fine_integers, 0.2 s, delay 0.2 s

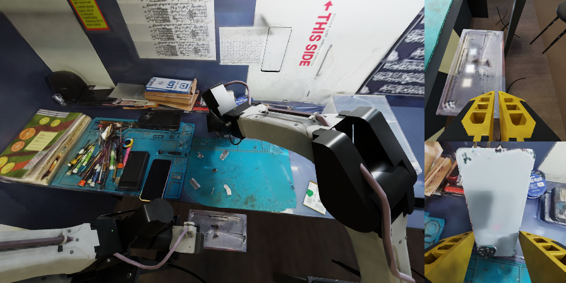R 470 19 47, 64 9 -76, 16 -99 2, 67. L 89 85 -15, 3 -65 -76, -100 -5 0, 4. Camera 56 -2 560, 53 9 -84, 10 -99 -5
46994,1882,4682,-28981,-2440,-10722,6716,8935,8458,-1506,18566,-17734,6894,425

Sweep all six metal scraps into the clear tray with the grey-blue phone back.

46770,2483,7356,-28555,-2174,-11338,4745,8836,7461,-359,17845,-17613,7132,0
